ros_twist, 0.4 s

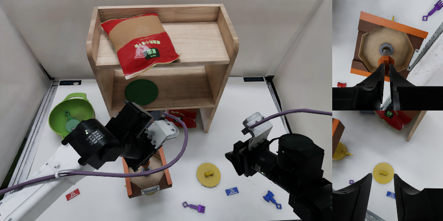R 236 -192 280, 73 45 -51, 52 -85 0, 35. L 229 61 240, 25 -44 -86, -85 -53 2, 8. Camera 0 11 831, 56 -2 -83, -1 -100 2

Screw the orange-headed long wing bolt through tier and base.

right_twist: {linear: {x: 0.000, y: 0.000, z: 0.000}, angular: {x: 0.00, y: 0.00, z: 0.00}}
right_gripper: {position: 0.036}
left_twist: {linear: {x: 0.001, y: 0.001, z: -0.051}, angular: {x: 0.00, y: 0.00, z: 0.00}}
left_gripper: {position: 0.000}
